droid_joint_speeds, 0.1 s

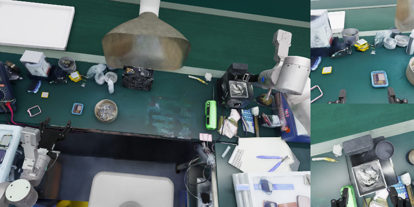R joints 68 61 -64 -92 140 47 -70, 520 -370 205, 42 -9 -90, -23 -97 -1, 69. L joints 48 22 -9 -122 -22 5 1, 348 297 69, 94 -7 -34, -7 -100 0, 70. Camera 148 15 847, 37 -8 -93, 6 -99 11

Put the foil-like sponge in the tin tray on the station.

[0.04, -0.01, -0.03, 0.02, 0.00, 0.00, 0.02, 0.01, 0.00, 0.00, 0.00, 0.00, 0.00, 0.00, 0.00, 0.00]
